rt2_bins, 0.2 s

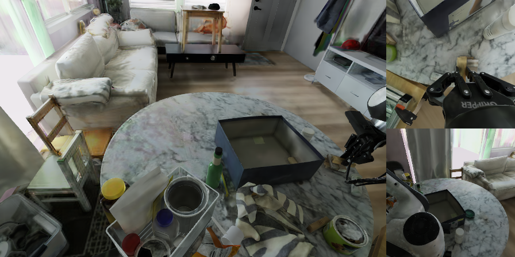R 343 -358 64, 16 12 -98, 52 -85 -2, 25. Camera 373 423 585, 56 -54 -63, -65 -75 5

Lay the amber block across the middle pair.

0 126 129 125 127 128 128 254
